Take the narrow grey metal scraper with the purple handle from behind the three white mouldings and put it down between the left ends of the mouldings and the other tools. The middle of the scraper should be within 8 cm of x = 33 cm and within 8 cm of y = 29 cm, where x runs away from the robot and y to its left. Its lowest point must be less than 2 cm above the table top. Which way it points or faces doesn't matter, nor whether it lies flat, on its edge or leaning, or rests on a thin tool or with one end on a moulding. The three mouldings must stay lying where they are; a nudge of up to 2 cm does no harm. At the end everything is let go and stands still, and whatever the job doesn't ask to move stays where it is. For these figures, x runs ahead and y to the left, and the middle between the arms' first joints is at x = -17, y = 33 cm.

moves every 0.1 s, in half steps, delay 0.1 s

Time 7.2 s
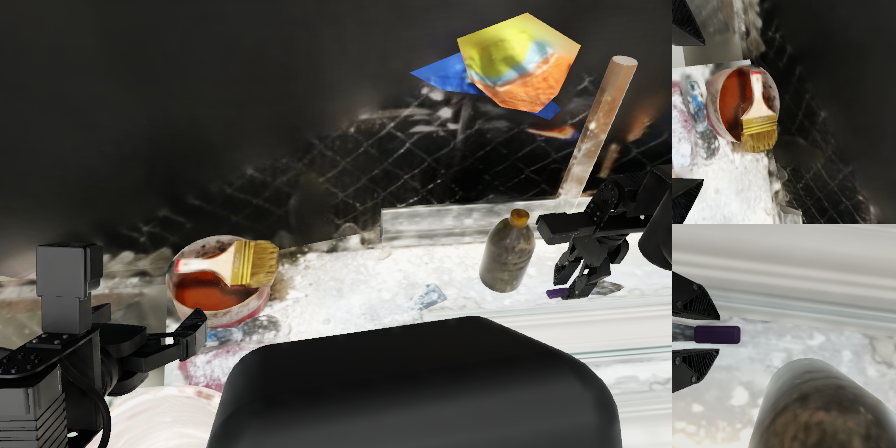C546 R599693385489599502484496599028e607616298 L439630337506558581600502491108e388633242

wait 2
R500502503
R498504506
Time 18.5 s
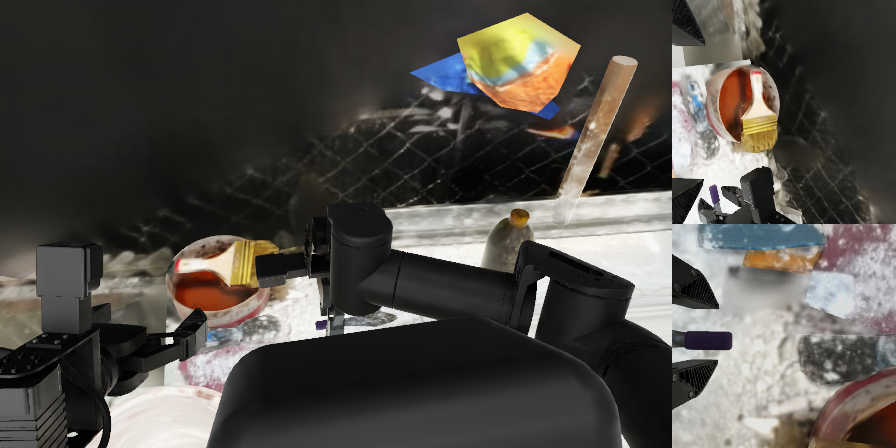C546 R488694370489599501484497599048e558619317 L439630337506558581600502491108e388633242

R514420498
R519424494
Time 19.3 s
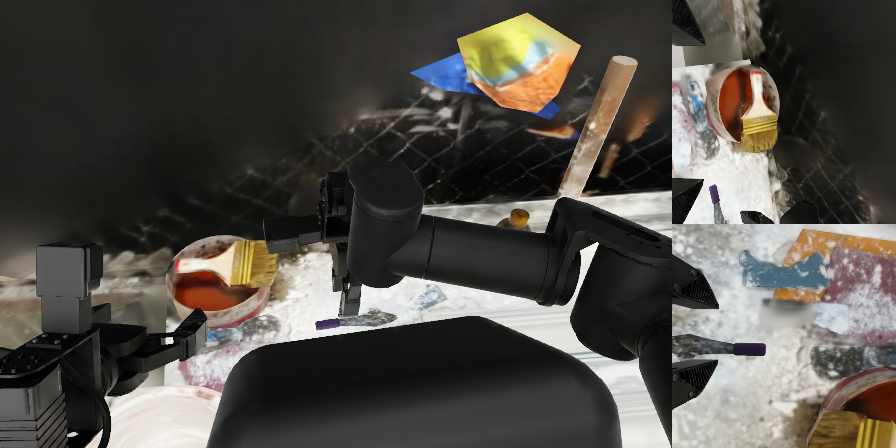C546 R495672367489599502483496599048e567610321 L439630337506558581600502491108e388633242

hold
hold
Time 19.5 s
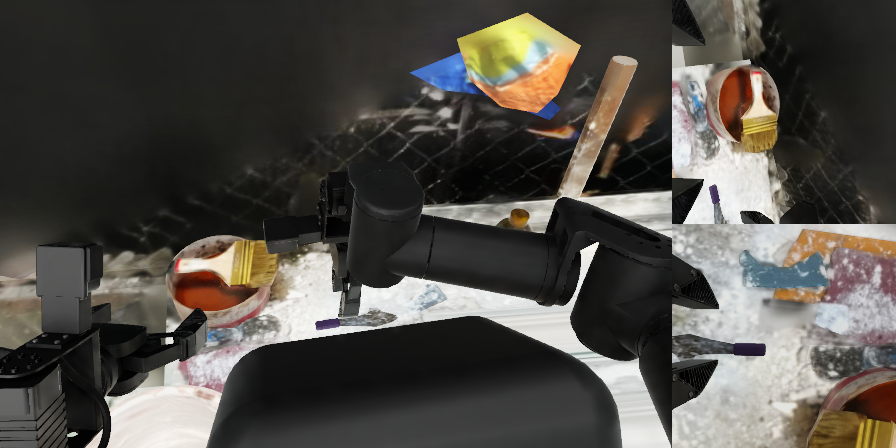C546 R495672367489599502483496599048e568610321 L439630337506558581600502491108e388633242

hold
hold
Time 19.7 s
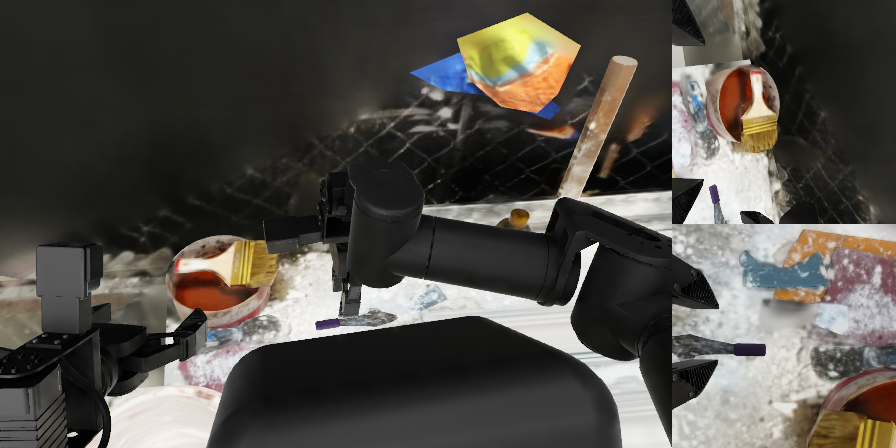C546 R495672367489599502483496599048e568610321 L439630337506558581600502491108e388633242

hold
hold
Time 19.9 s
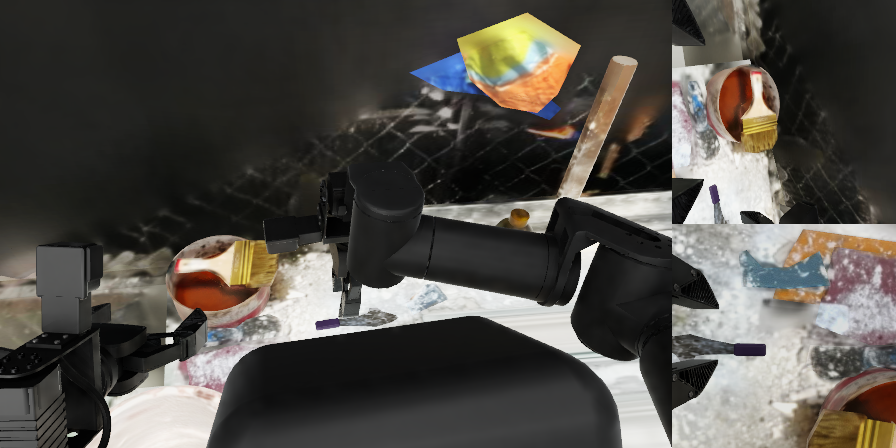C546 R495672367489599502483496599048e568610321 L439630337506558581600502491108e388633242

hold
hold
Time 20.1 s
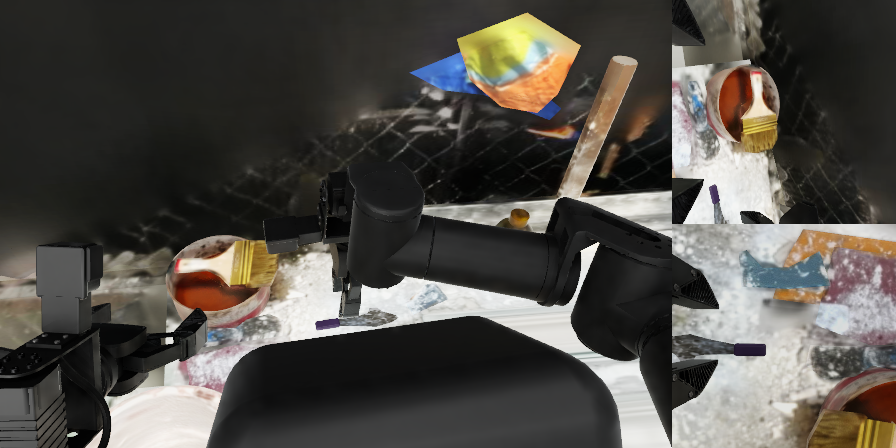C546 R495672367489599502483496599048e568610321 L439630337506558581600502491108e388633242

hold
hold
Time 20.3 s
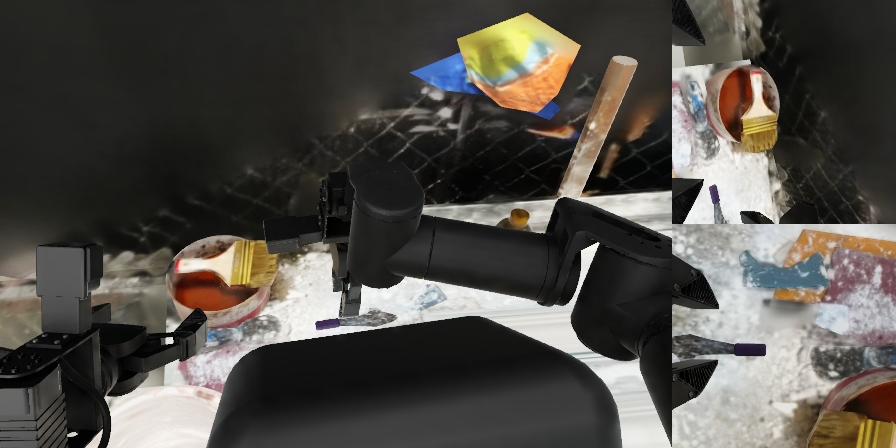C546 R495672367489599502483496599048e568610321 L439630337506558581600502491108e388633242

done
